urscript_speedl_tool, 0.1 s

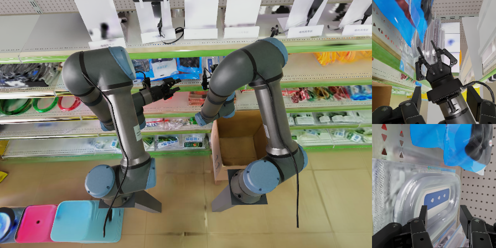R 140 899 832, -15 46 88, -7 -89 45, 42. L -57 823 670, 84 15 53, 13 -99 8, 58. Camera 953, -2 89 46, 100 2 0

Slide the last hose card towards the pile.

speedl(in_tool([0.004, -0.014, -0.027, 0.00, 0.00, 0.00]), a=5) # right
rq_move(130) # right
speedl(in_tool([0.000, 0.000, 0.000, 0.00, 0.00, 0.00]), a=5) # left
rq_move(88) # left
